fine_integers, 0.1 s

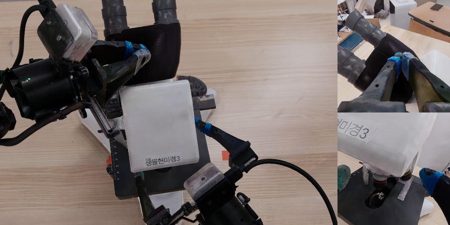R 223 -3 238, 84 54 1, 53 -83 15, 92. L 294 21 354, 45 -87 -21, -89 -46 -1, 0. Camera -4 11 802, 44 -3 -90, -7 -100 0
22278,-303,23848,-18971,-7099,-19984,9204,29410,2134,35365,17335,-10654,14127,0

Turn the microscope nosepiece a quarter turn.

21383,-1022,23950,-18997,-7069,-20033,9244,29483,2593,34214,17828,-10720,13869,0
